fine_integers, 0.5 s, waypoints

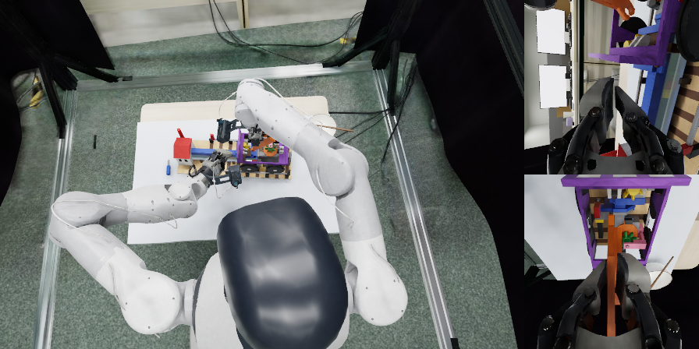R 495 1 204, -2 -6 -100, 99 -11 -1, 8. L 485 110 147, 77 -56 -31, -42 -7 -90, 0. Camera 9 16 1235, 33 -2 -94, -5 -100 0
49457,133,20388,23124,20738,-864,820,48474,10952,14710,-13426,18566,-15740,0

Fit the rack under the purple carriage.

49703,543,19817,23009,20692,-860,0,48737,10321,14112,-13463,18551,-15731,0
